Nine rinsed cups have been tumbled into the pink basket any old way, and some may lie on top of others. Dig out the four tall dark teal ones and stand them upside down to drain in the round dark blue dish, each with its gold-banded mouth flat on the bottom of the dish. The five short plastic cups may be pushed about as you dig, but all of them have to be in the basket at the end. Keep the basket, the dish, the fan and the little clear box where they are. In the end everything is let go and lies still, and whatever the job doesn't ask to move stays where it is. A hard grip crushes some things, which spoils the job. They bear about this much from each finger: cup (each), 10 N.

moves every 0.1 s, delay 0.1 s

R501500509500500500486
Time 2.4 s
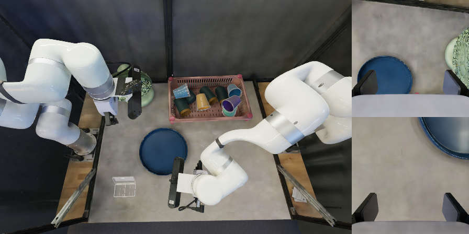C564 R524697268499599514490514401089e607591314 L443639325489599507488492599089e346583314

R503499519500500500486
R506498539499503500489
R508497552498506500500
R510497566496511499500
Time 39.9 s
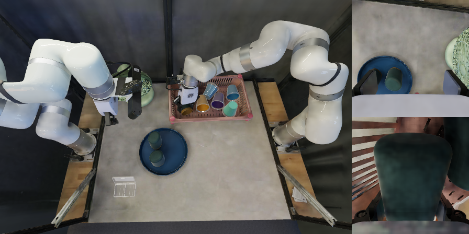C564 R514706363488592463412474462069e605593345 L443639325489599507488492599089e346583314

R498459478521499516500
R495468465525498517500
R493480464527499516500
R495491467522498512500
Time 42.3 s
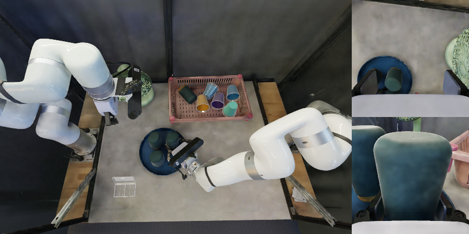C564 R494710320439527574423500436069e601612285 L443639325489599507488492599089e346583314

hold
hold
R500500500500500500514
R500499500500500500511
R500499500500500500508
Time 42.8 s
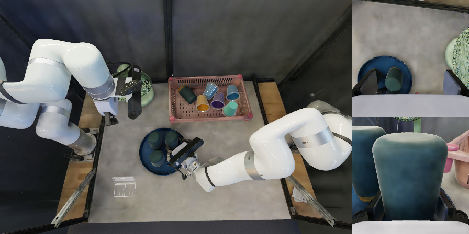C564 R494710320439527574423500436078e601612285 L443639325489599507488492599089e346583314

hold
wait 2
R503494496
R505488493
R512475485
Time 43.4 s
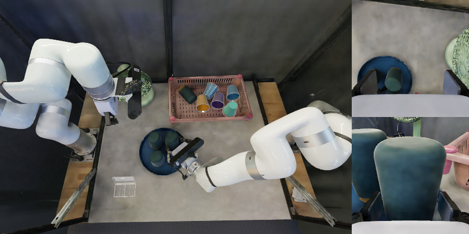C564 R495708319439527574423500436079e602610286 L443639325489599507488492599089e346583314

R518465479
R519462482495501503500
R520465492491503506500
R519471515481508511500
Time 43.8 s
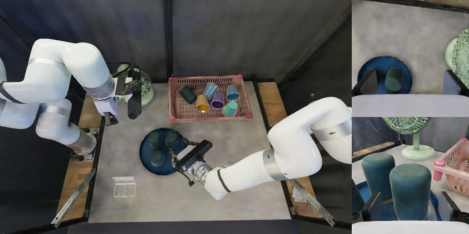C564 R501694312439528574422495437079e610600289 L443639325489599507488492599089e346583314

R517478529473511516500
R515484542469516520500
R513491540465518521500
R512494541465521520500
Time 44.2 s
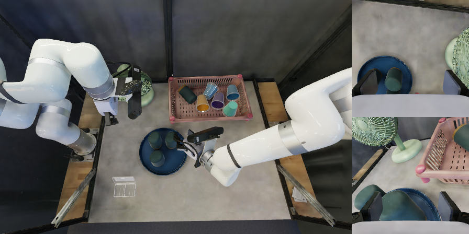C564 R507686323442543569420451464079e618587303 L443639325489599507488492599089e346583314

R511494543466524520500
R510497541467525519500
R510498541467527518500
R509500541468530517500
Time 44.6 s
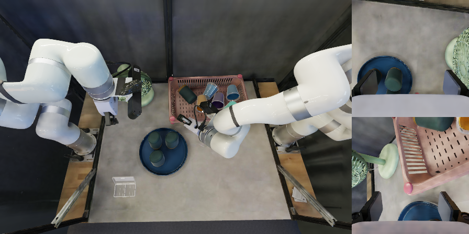C564 R511684339450562561438425524079e624581316 L443639325489599507488492599089e346583314

R509501541469531516500
R508502541471532515500
R509502542472534514500
R508504540473536512500
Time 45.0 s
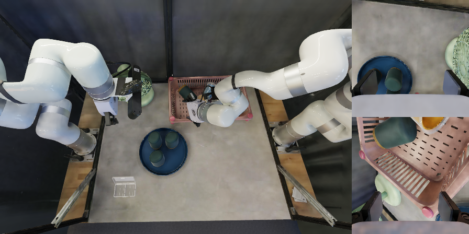C564 R514685356460577550481440578079e626580324 L443639325489599507488492599089e346583314

R508505540474537511500
R506507539476538509500
R506509539477539507500
R505513539479538506500
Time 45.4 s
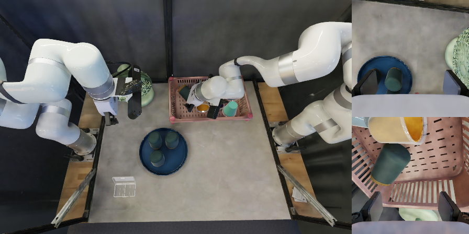C564 R518688372472589536539476589079e623581327 L443639325489599507488492599089e346583314

R505517541481538505500
R504524533487527502500
R501528524493516501500
R501525511497508500500
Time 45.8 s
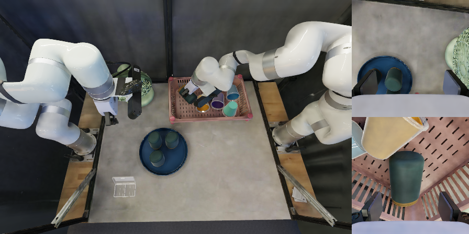C564 R520696387481595524577499564079e614585329 L443639325489599507488492599089e346583314

R501518505
R499509501
R500504500
hold
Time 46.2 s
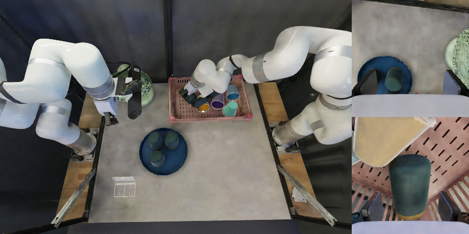C564 R520702389482596524579500561079e609587330 L443639325489599507488492599089e346583314

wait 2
R500505500
R500511500
R501518500
R501522500
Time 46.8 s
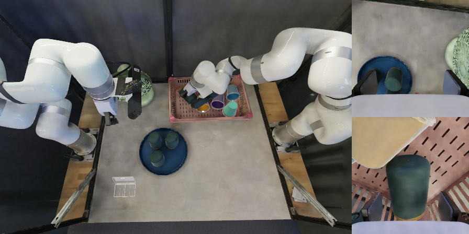C564 R520705389482595524579500561079e607589330 L443639325489599507488492599089e346583314

R502523499
R502521499
R502516500
R501512500
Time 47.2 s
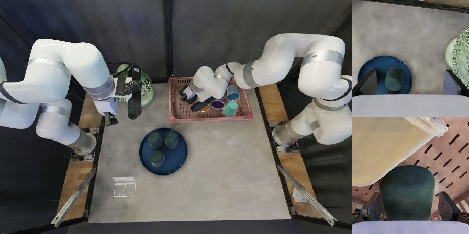C564 R520713389482595524579500561079e603592331 L443639325489599507488492599089e346583314

R501504500500500500495
R501498499500499500495
R501497499500500500495
R501499500500500500495
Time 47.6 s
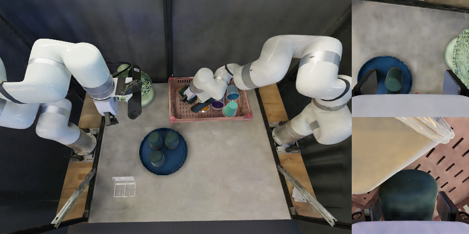C564 R520714389482595524579500561075e602592331 L443639325489599507488492599089e346583314

R501501500500500500495
R500500500500500500495
R500500500500500500495
R500500500500500500495
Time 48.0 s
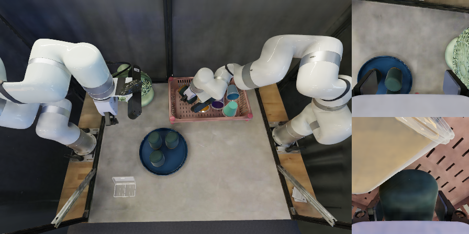C564 R520714389482595524579500561070e602592331 L443639325489599507488492599089e346583314

hold
hold
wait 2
R500494500500500500495
R501487500500500500495
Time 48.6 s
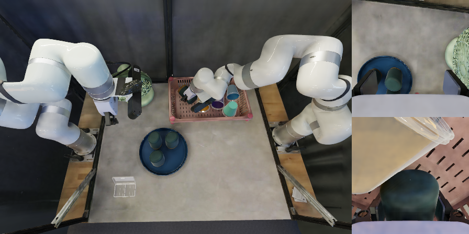C564 R520714389482595524579500561067e603592331 L443639325489599507488492599089e346583314

R500473500500500500495
R500463500500500500508
R496447495502494502500
R496437489503488502500
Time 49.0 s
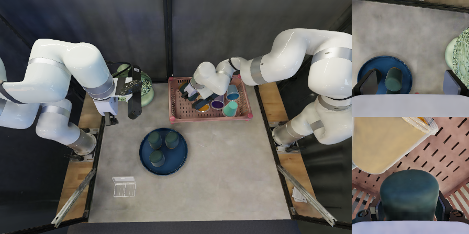C564 R521702388482596524578499563067e610587330 L443639325489599507488492599089e346583314

R493440479507474502500
R491449472512463502500
R493462465515459501500
R492467465516457501500
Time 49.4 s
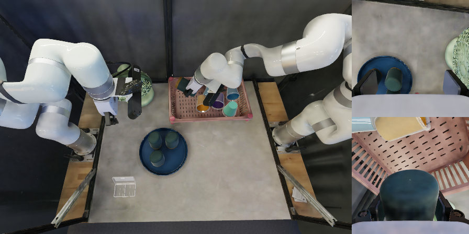C564 R518679379470591527543488589067e627579330 L443639325489599507488492599089e346583314

R492474463519458500500
R492476462521459500500
R491480458523459499500
R490481459525461500500
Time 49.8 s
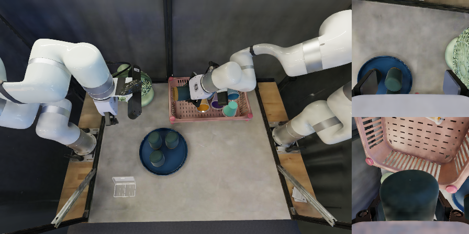C564 R514668364452583529482458589067e638577332 L443639325489599507488492599089e346583314

R489486456528462500500
R489489456529463500500
R489493455531465499500
R488495456533467499500
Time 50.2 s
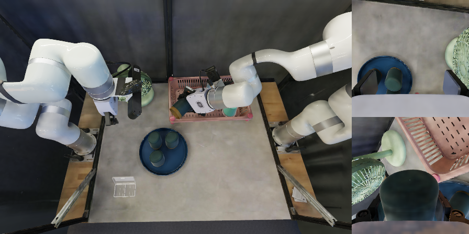C564 R509662346435570530442429541067e641576332 L443639325489599507488492599089e346583314

R487498454535468499500
R487502454536469499500
R487507453537471498500
R488511455539473499500
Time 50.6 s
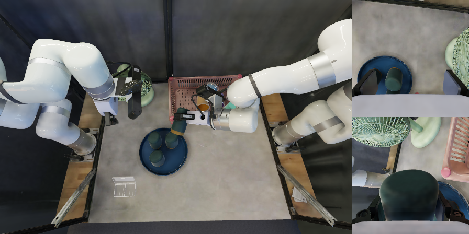C564 R504662328422555530438428470067e637577328 L443639325489599507488492599089e346583314

R489517455540475499500
R490522457541477498500
R491532456540480498500
R490539457538483499500
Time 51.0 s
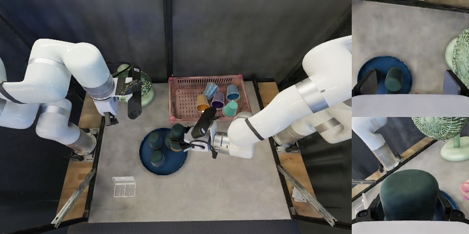C564 R499669311412537529458467416067e628580321 L443639325489599507488492599089e346583314

R494548465527488499500
R496551475516493499500
R498543489508497499500
R499535495
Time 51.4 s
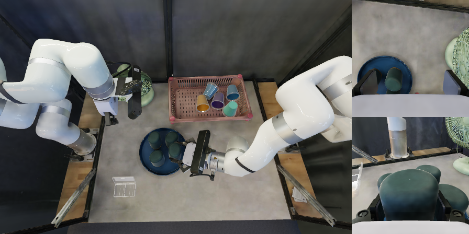C564 R496687299408528527472499404067e614587310 L443639325489599507488492599089e346583314

R499524500
R500520500
R499513500
R499510500
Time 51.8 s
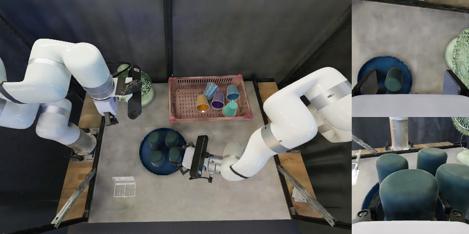C564 R496697298408528527472500404067e608592306 L443639325489599507488492599089e346583314

R499504500
hold
hold
hold
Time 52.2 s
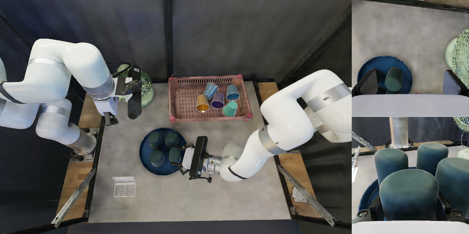C564 R496699298408528527472500404067e607593305 L443639325489599507488492599089e346583314

R500499500500500500515
R500500500500500500515
R500500500500500500512
hold
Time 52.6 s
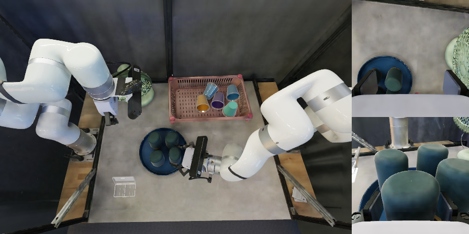C564 R496699298408528527472500404079e607593305 L443639325489599507488492599089e346583314

hold
hold
R504495499
R507490498
R515478495
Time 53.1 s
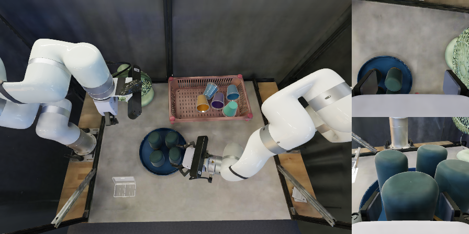C564 R497697298408528527472500404081e609592306 L443639325489599507488492599089e346583314

R522469493
R519455493
R514447496
R505442499
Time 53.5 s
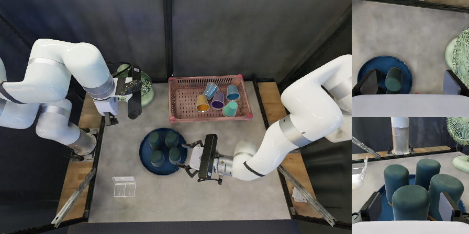C564 R504683296408528527472501404081e619584311 L443639325489599507488492599089e346583314

R500444501
R499459501
R500473501
R501490500
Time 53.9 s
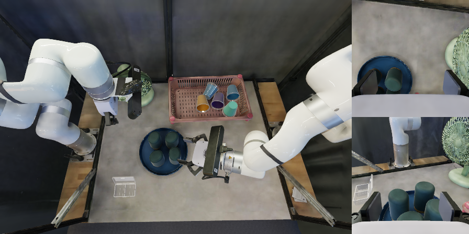C564 R504663296408528527472501404081e631579319 L443639325489599507488492599089e346583314

R500497500
hold
hold
hold
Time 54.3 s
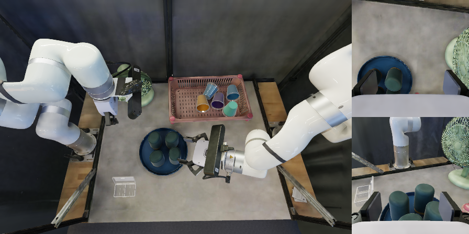C564 R505662296408528527472500404081e632578320 L443639325489599507488492599089e346583314

hold
hold
hold
hold
